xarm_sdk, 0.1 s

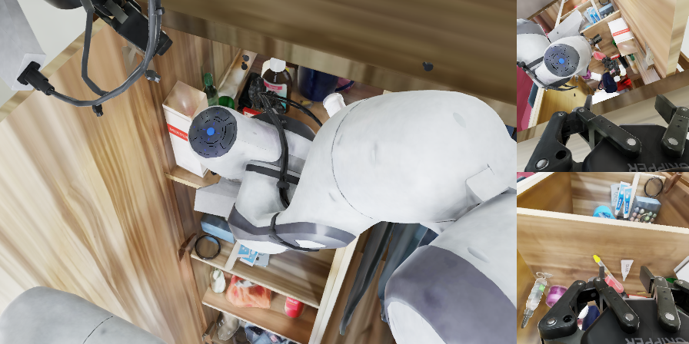R 430 124 49, 46 -9 -88, 7 100 -7, 55. L 316 240 468, 49 -20 -85, 56 82 14, 88. Camera -105 6 835, 56 13 -82, 22 -98 0
right.set_servo_cartesian([429.9, 123.9, 49.0, -175.7, 27.8, 178.2])
right.set_gripper_position(525)
left.set_servo_cartesian([315.8, 239.6, 468.0, 170.9, 30.6, 140.7])
left.set_gripper_position(849)

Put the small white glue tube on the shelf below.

right.set_servo_cartesian([463.8, 133.3, 33.7, -175.9, 22.2, 181.0])
right.set_gripper_position(327)
left.set_servo_cartesian([316.0, 239.5, 467.8, 170.9, 30.6, 140.7])
